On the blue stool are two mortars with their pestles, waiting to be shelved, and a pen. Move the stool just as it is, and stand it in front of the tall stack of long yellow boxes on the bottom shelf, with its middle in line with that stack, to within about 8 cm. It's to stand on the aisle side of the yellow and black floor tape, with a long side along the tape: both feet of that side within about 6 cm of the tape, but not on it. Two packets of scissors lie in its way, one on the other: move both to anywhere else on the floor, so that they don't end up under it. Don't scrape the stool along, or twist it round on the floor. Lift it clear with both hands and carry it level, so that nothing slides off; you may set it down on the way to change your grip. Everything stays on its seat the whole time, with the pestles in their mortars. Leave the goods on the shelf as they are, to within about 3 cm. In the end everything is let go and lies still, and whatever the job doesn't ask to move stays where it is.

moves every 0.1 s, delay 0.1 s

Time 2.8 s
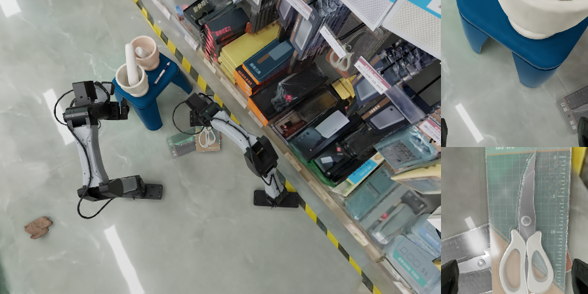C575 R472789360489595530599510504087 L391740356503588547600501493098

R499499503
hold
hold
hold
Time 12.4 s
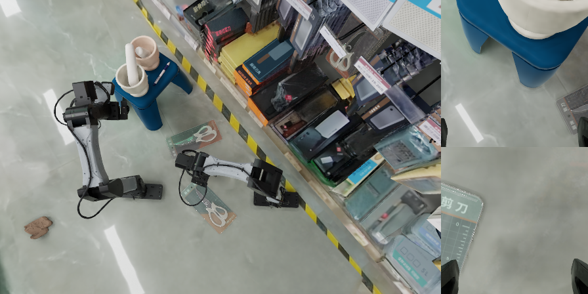C575 R474802308498599512526489596086 L391740356503588547600501493098

R461465581510455515500
R461463582510455516500
R464463573510459515500
R469465563510463513500
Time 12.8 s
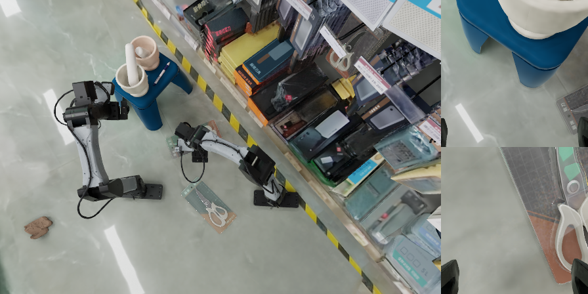C575 R468800333488599510491488599086 L391740356503588547600501493098

R475467546509470511500
R477467536509476511500
R482469523508484511500
R484469516507490511500
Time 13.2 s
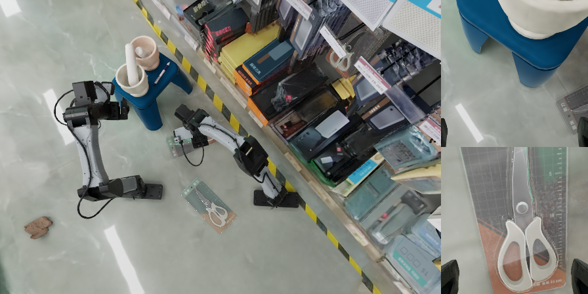C575 R466799343484598508468487594086 L391740356503588547600501493098

R485470512507494510500
R483470513508497511500
R483470514508498511500
R483470514508499511500
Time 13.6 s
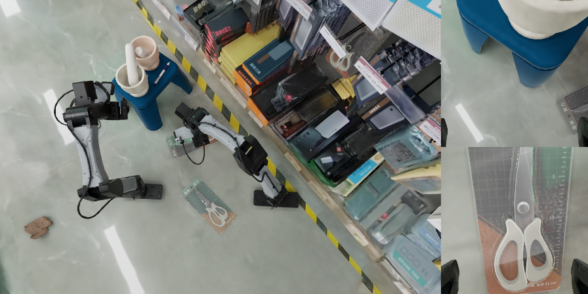C575 R466799343484598506463488592086 L391740356503588547600501493098

R484472514508499510500
R488478511507500509500
R493483508505500506500
R495485505504501505500
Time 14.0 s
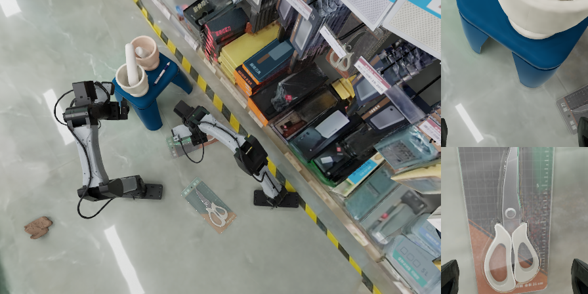C575 R463795345479597509463483591086 L391740356503588547600501493098

R497487503503500504500
R498490502502500503500
R499495501
hold
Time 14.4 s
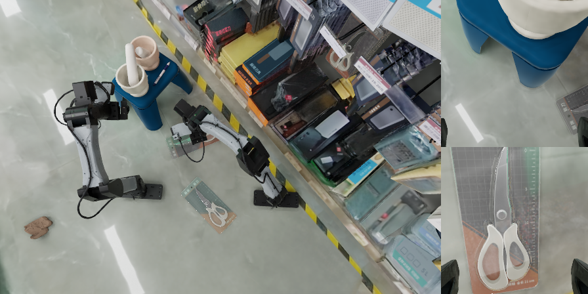C575 R462792346475596512464479591086 L391740356503588547600501493098

R500502500
R500502500
R500502500
R500502500
hold
R500502500
R500502500
R501503499
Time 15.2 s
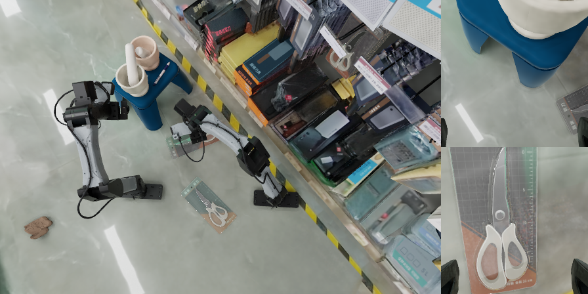C575 R462791346474596512464479591086 L391740356503588547600501493098

R501504499
R501504499
R502504499
R502517498497500497500
R503531497495500494500
R503544497494500492500
R504555496492500490500
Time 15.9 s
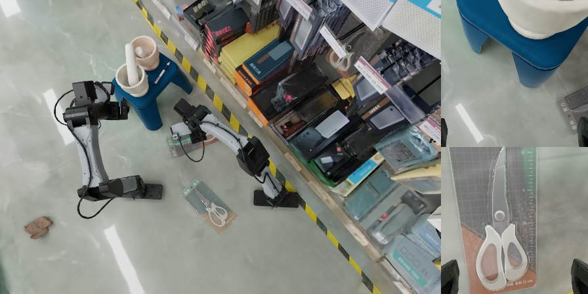C575 R462794346476597511464481591086 L391740356503588547600501493098

R504559496492500489500
R504558496492500490500
R504551496493500491500
R503543496494500492500
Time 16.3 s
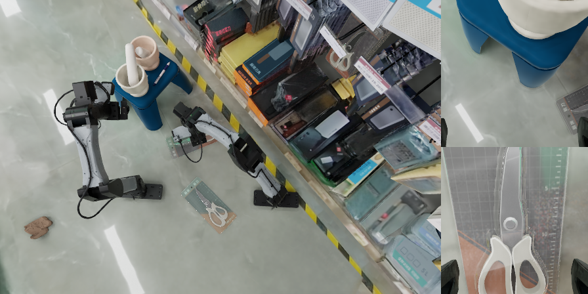C575 R463809346485599503462491592086 L391740356503588547600501493098

R502533497496500494500
R501527499497500495500
R500520500498500497500
R500517500498500497500
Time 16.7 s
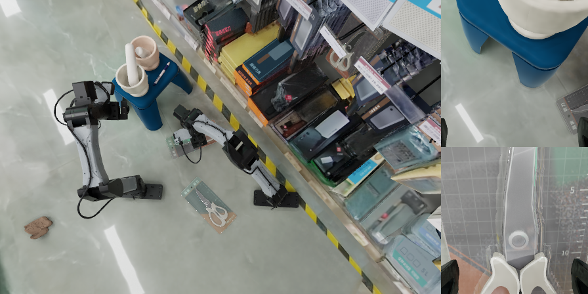C575 R463816345489599500462496592086 L391740356503588547600501493098

R501514499498500497500
R501512499
R502512498498500497500
R503511497498500497500
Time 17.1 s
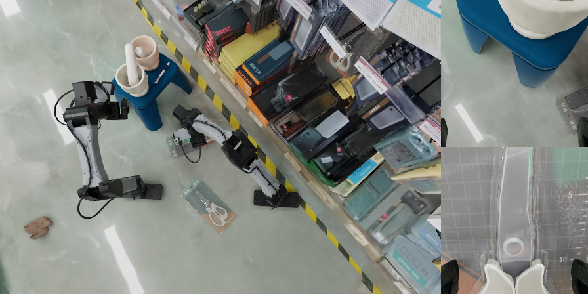C575 R462817346489599500462496592086 L391740356503588547600501493098

R503512497498500497500
R503512496498500497500
R503510497498500497500
R503508497
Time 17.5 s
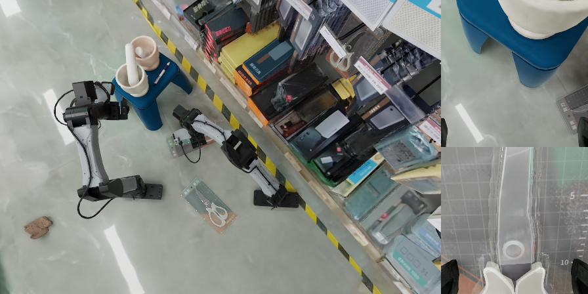C575 R462817346489599500462496592086 L391740356503588547600501493098

R503508497
R504508497
R504507497
R503507497
R503507497
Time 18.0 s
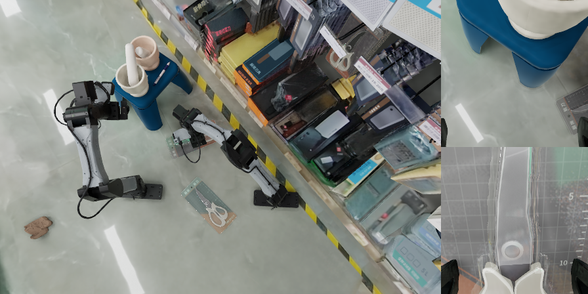C575 R462817346490599500462496592086 L391740356503588547600501493098

R503507497
R503507497
R503507497
R503507497
R503507497499500498460
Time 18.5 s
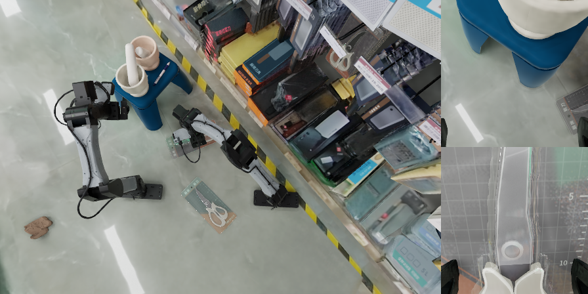C575 R462817346490599500462497593086 L391740356503588547600501493098

R503507497499500498460
R504507496499500498460
R505507495499500498460
R504507495499500498460
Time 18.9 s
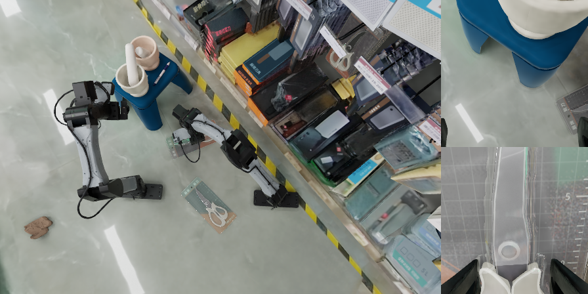C575 R462817347489599500462496592054 L391740356503588547600501493098

R505507495499500498460
R505496496500499500490
R505484497502498503490
R508467494505496506490
R511450492509494509490
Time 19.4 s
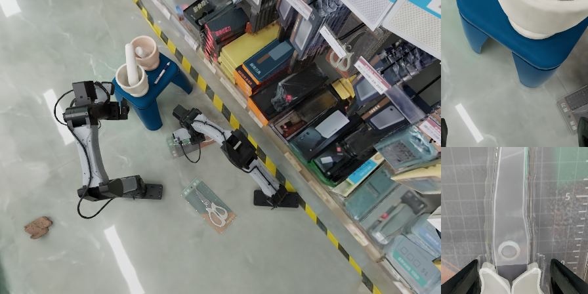C575 R462817346489599500462496592054 L391740356503588547600501493098

R500500500500500500490
R500500500
R487500510
R495499503
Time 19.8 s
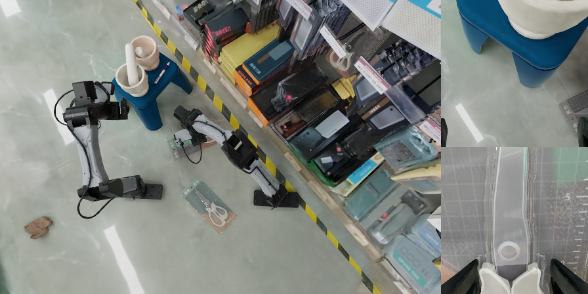C575 R463817345490600499461497592054 L391740356503588547600501493098

R498499501
R498499501
R498487501503500503490
R498476501504499505490
R501459499507497509490
R505443497510495512490
R518438490511494512490
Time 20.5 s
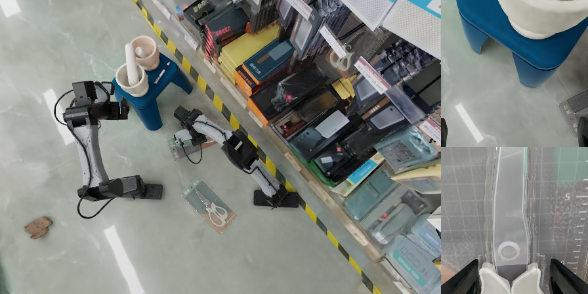C575 R466817343491600498460498592053 L391740356503588547600501493098

R524435488512493513490
R530440487512492513490
R533450488512492512490
R535459487512492512490
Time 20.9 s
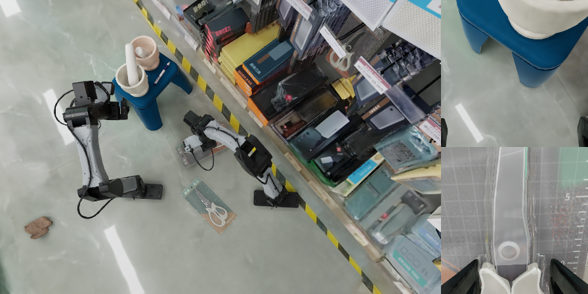C575 R479808334489599500454495589053 L391740356503588547600501493098

R535464486513492512490
R532470487513492512490
R529475490513492512490
R517490497509492509490
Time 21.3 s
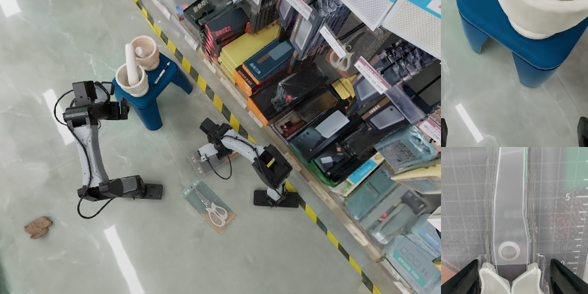C575 R495807325487599502449492585053 L391740356503588547600501493098

R507504503505493505490
R496509508503493504490
R492511510502495503490
R492508510502496503490
